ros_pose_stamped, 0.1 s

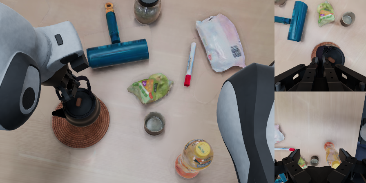R 332 -249 303, 0 -2 -100, -100 0 0, 85. L 386 143 209, 18 -18 -97, -85 -52 -6, 6. Camera 118 -47 889, 36 6 -93, 15 -99 0
right_pose: {position: {x: 0.3324, y: -0.2489, z: 0.3030}, orientation: {x: 0.706, y: -0.709, z: 0.005, w: 0.006}}
right_gripper: {position: 0.0850}
left_pose: {position: {x: 0.3859, y: 0.1428, z: 0.2090}, orientation: {x: 0.864, y: -0.487, z: 0.124, w: 0.036}}
left_gripper: {position: 0.0060}

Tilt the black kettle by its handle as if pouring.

left_pose: {position: {x: 0.4008, y: 0.0839, z: 0.2040}, orientation: {x: 0.852, y: -0.507, z: 0.115, w: 0.059}}
left_gripper: {position: 0.0000}
